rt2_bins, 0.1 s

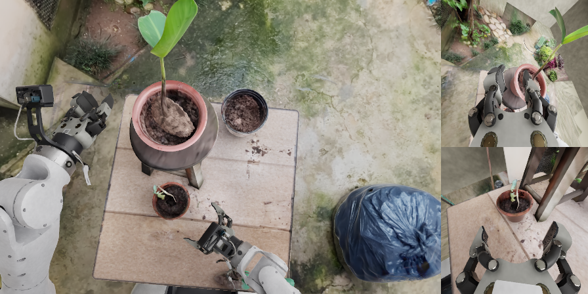R 301 62 90, 48 83 -29, 86 -50 -2, 120. L 507 286 423, 90 -21 -38, 0 -87 48, 34. Camera 293 39 1117, 22 -1 -98, 13 -99 4

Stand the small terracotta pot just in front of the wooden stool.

1 128 128 128 128 128 128 0 128 128 128 128 128 128 180
